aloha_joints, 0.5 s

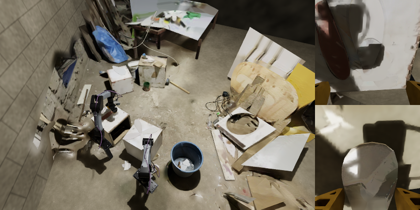R joints 36 180 36 54 -2 48, 96 -204 73, -1 3 -100, -21 -98 -2, 50. L joints 30 116 84 -65 -4 33, 293 465 429, -13 0 -99, -5 -100 1, 78. Camera -231 -598 1770, 51 41 -76, 63 -77 0
[0.529, 2.018, 1.471, -1.140, -0.067, 0.577, 0.84, 0.628, 3.144, 0.627, 0.950, -0.029, 0.840, 0.54]

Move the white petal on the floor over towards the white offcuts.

[0.529, 2.018, 1.471, -1.140, -0.067, 0.577, 0.84, 1.175, 3.008, 0.723, 0.622, -0.011, 0.362, 0.49]
